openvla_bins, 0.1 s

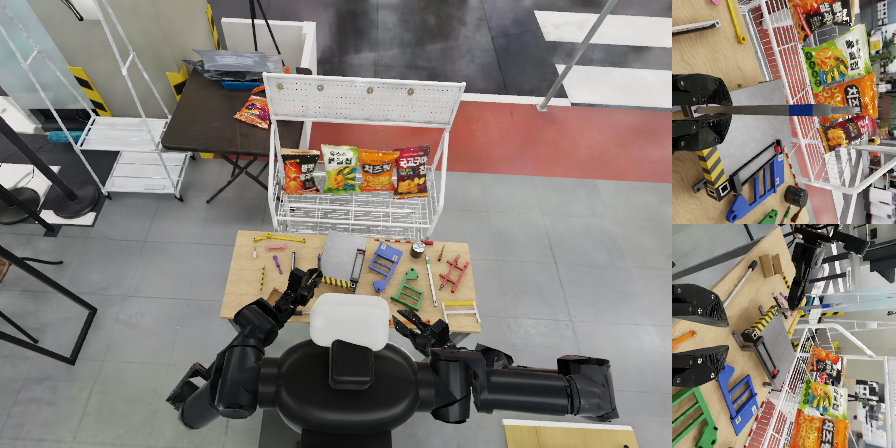R 203 303 1246, -59 -39 71, 77 -53 35, 23. L -65 176 1387, 42 -40 81, 87 44 -23, 10. Camera 1408, 3 -52 -85

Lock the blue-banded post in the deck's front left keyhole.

128 128 128 128 128 128 64 128 128 128 128 134 139 0
